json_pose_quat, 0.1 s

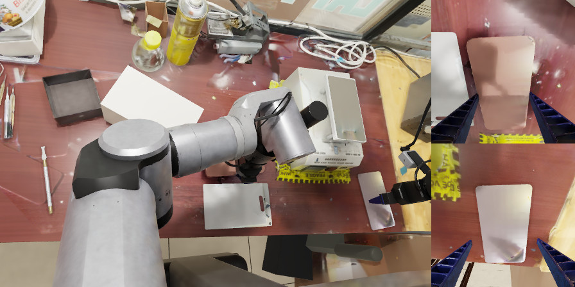R 172 -487 41, 0 0 -100, 8 -100 0, 103. L 296 -50 23, 1 0 -100, 100 1 1, 78. Camera 146 211 717, 26 -28 -93, -7 -96 27
{"right": {"position": [0.172, -0.487, 0.041], "rotation": [0.002, -0.999, -0.041, -0.001], "gripper": 0.103}, "left": {"position": [0.296, -0.050, 0.023], "rotation": [0.003, 0.704, 0.710, 0.002], "gripper": 0.078}}

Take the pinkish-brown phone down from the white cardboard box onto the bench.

{"left": {"position": [0.295, -0.049, 0.016], "rotation": [0.001, 0.704, 0.710, 0.003], "gripper": 0.068}}
